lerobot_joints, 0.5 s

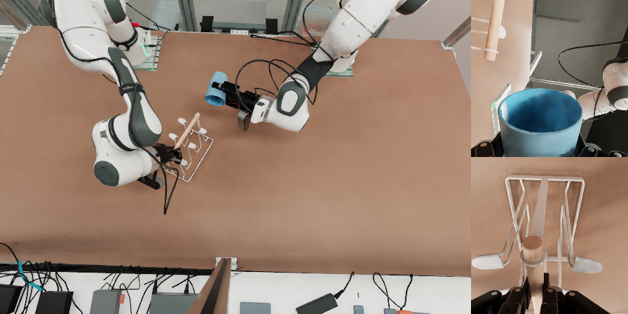R joints 22 47 -4 -66 25 87 38, 571 -212 174, -50 23 -83, -42 -91 0, 16. L joints -14 32 -26 -113 -92 110 47, 359 -66 264, -38 -93 -3, 9 -7 99, 74. Camera 893 18 1030, -33 0 -94, -3 100 1
{"right_j1.pos": 21.6, "right_j2.pos": 47.0, "right_j3.pos": -3.5, "right_j4.pos": -66.3, "right_j5.pos": 24.9, "right_j6.pos": 87.4, "right_j7.pos": 38.0, "right_grip.pos": 18, "left_j1.pos": -14.0, "left_j2.pos": 32.2, "left_j3.pos": -25.8, "left_j4.pos": -113.3, "left_j5.pos": -91.6, "left_j6.pos": 109.9, "left_j7.pos": 46.9, "left_grip.pos": 84}

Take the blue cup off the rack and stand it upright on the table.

{"right_j1.pos": 21.3, "right_j2.pos": 49.2, "right_j3.pos": -3.6, "right_j4.pos": -63.5, "right_j5.pos": 26.7, "right_j6.pos": 86.2, "right_j7.pos": 37.4, "right_grip.pos": 47, "left_j1.pos": -19.4, "left_j2.pos": 35.1, "left_j3.pos": -26.2, "left_j4.pos": -112.3, "left_j5.pos": -94.1, "left_j6.pos": 117.6, "left_j7.pos": 85.2, "left_grip.pos": 39}
